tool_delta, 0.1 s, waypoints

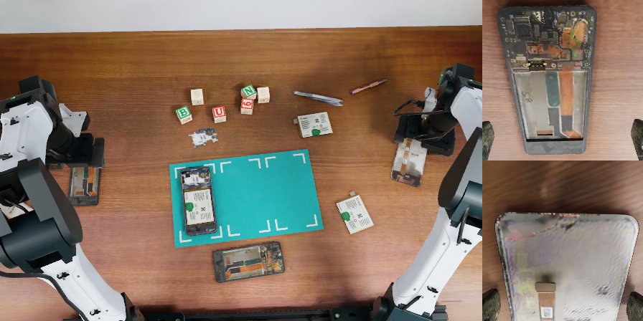R 438 894 379, 0 100 0, 94 0 -33, 84. L -350 849 308, 1 100 -4, 100 -1 6, 91. Camera 907, 1 94 35, 100 -1 0

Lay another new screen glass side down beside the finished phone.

R499499502499500499501 L510492499500504501501
